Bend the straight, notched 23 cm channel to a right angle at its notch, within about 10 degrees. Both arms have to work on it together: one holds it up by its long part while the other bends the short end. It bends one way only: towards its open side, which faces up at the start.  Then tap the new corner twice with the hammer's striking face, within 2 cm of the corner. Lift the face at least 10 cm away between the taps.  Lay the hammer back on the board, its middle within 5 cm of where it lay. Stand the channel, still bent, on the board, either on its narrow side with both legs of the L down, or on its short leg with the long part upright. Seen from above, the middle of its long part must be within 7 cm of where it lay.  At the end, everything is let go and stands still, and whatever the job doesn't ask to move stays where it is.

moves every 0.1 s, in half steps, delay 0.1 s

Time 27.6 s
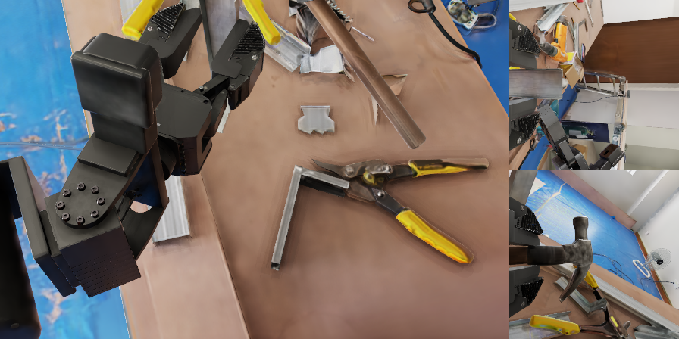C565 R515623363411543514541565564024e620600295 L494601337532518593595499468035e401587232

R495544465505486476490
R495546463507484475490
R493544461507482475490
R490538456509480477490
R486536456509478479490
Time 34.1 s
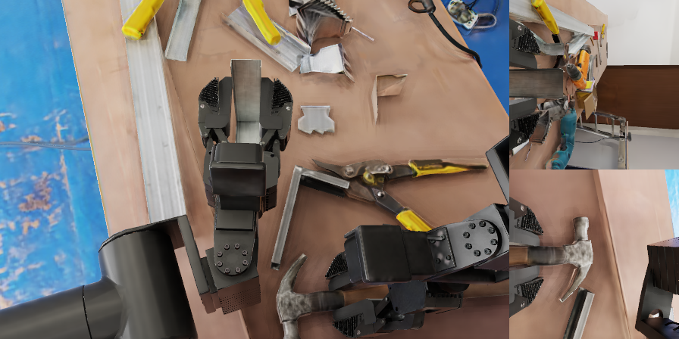C565 R526665279450587494490501600024e633593285 L500637343504512599600498496035e420618245

R500510500 L498506502
R500510502 L500504500
R500510502 L500504500
R500508500 L500504500
L500504498
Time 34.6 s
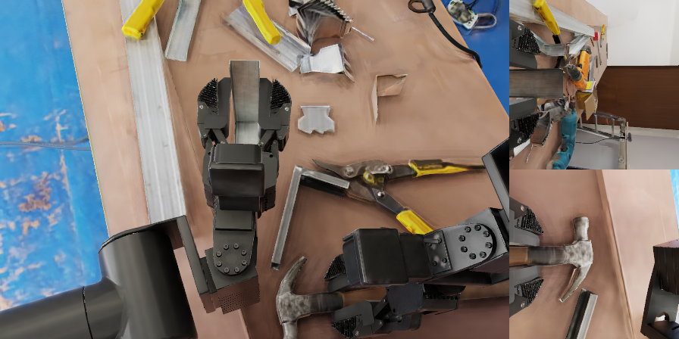C565 R526668279450587494490501600024e633594285 L500637343504511599600498496035e420619244

L502504498
L502504498
L502504498
L500504498
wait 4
R500500500500500498514 L500500500500500500521
R500500500500500498513 L500500500500500500521
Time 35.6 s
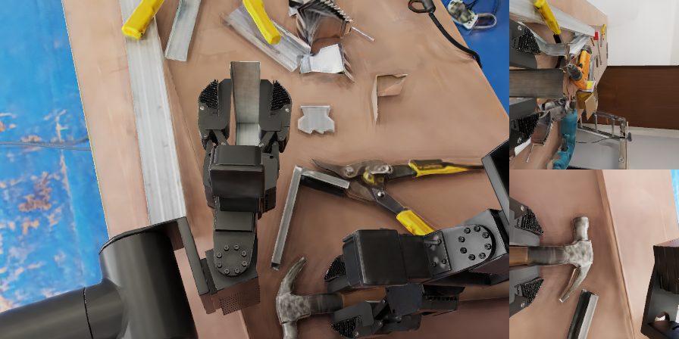C565 R526668279450587494491501600024e633594285 L500638343504511599600498496036e420619244

R498498502502498500511 L500500500500500500519
R502500500500500500505 L500498502500500500510
hold
hold
hold
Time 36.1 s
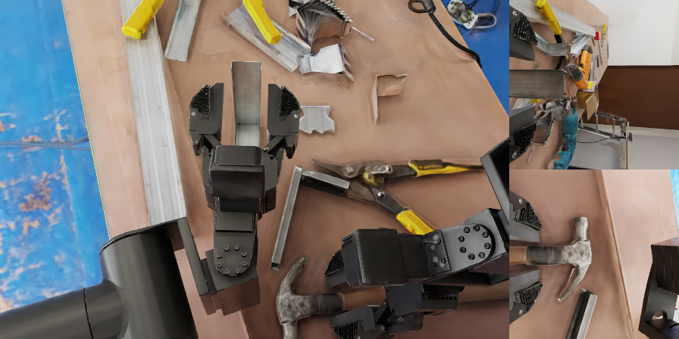C565 R526668279450587494491501600035e633593285 L500638343504512599600498496056e420619244

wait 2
R508488501 L500498488
R514476502 L499498476
R526454505 L500488456
R533440506 L499482445
R531442512 L501480448
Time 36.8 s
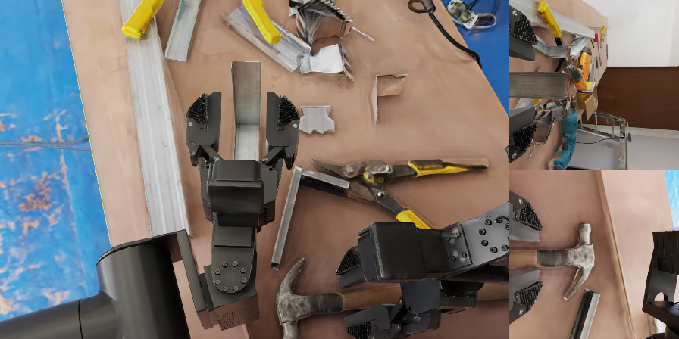C565 R530662279451587493490502600035e636589282 L500636337504512599600498497056e418619242

R535434511 L500458456e485500480
R543420508 L499436460e486494484
R535434513 L500440470
R520456513 L501460480
R509480505 L499482492
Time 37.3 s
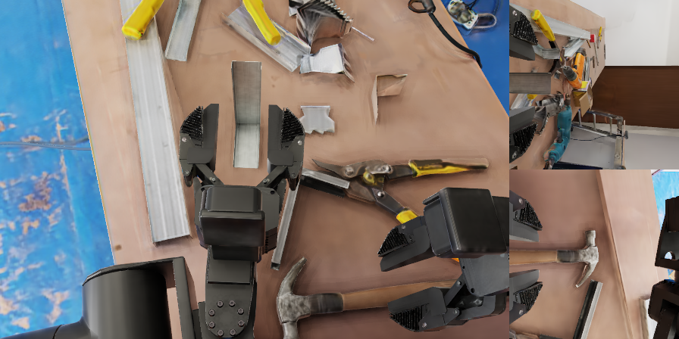C565 R539646280450587494490502600035e644580271 L500625328504512599600498496056e414617239

R503492504 L498492498
hold
hold
hold
hold
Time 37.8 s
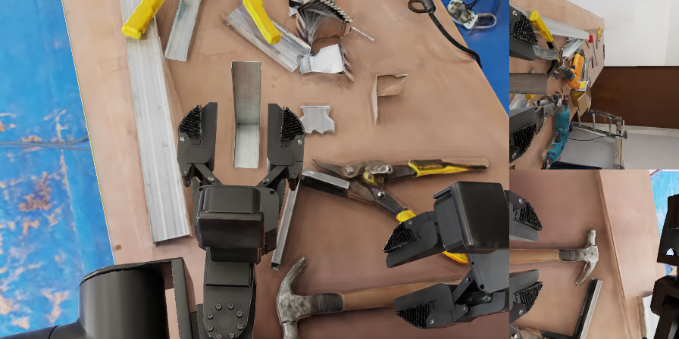C565 R540644280450587494491501600035e645579269 L499624327504512599600498496056e414616239

hold
hold
hold
hold
hold
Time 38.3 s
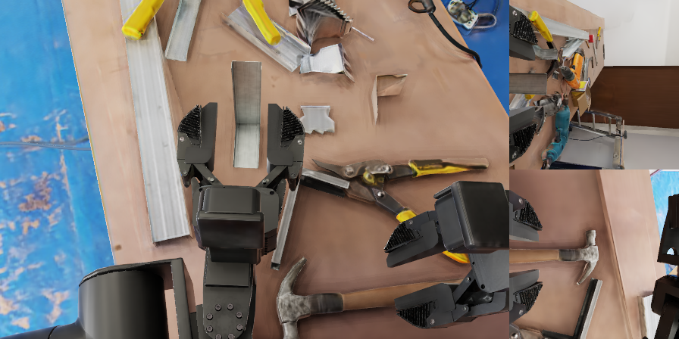C565 R540644281450587494491501600035e645579269 L499624327504512599600498496056e414616239

hold
hold
hold
hold
hold
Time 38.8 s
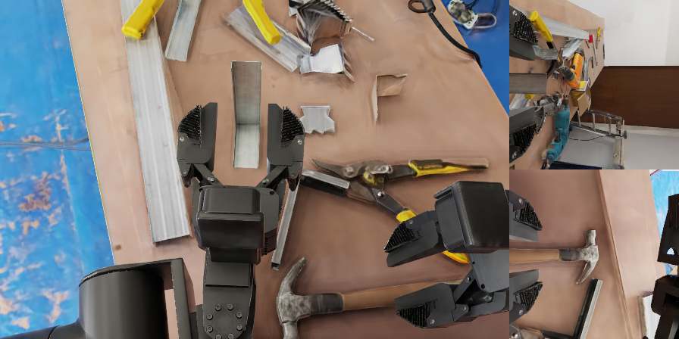C565 R540644281450587494491501600035e645579269 L499624327504512599600498496056e414616239

done
